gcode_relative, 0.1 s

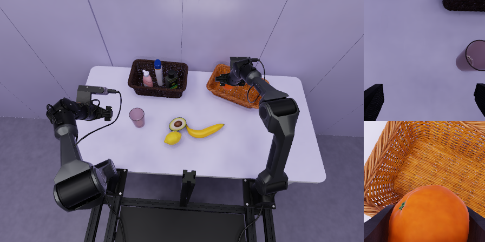R 487 -187 122, 39 5 -92, 9 -100 -1, 64. L 222 362 214, 49 -1 -87, -2 -100 0, 99. Camera -185 19 953, 47 1 -88, 7 -100 2

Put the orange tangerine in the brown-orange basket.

T1 G91 G1 X9.6 Y-1.8 Z-20.3 A-0.2 B0.0 C-0.7 S23.0
T2 G91 G1 X0.0 Y0.0 Z0.0 A0.0 B0.0 C0.0 S99.8
